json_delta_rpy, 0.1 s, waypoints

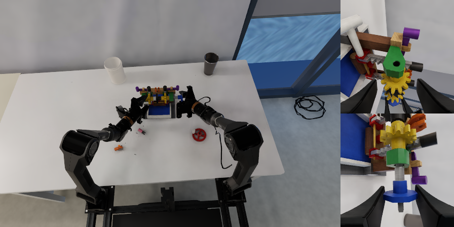R 440 -108 138, 77 43 -47, 52 -1 85, 46. L 415 80 147, 82 -54 -19, 24 2 97, 63. Camera -124 -39 979, 49 0 -87, -5 -100 -3

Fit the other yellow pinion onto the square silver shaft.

{"right": {"position": {"x": -1.8, "y": -7.3, "z": 1.0}, "rotation": {"roll": -0.3, "pitch": -0.3, "yaw": -1.1}, "grip": 0.00}, "left": {"position": {"x": -0.2, "y": 0.3, "z": 0.3}, "rotation": {"roll": 0.3, "pitch": 0.7, "yaw": -0.5}}}
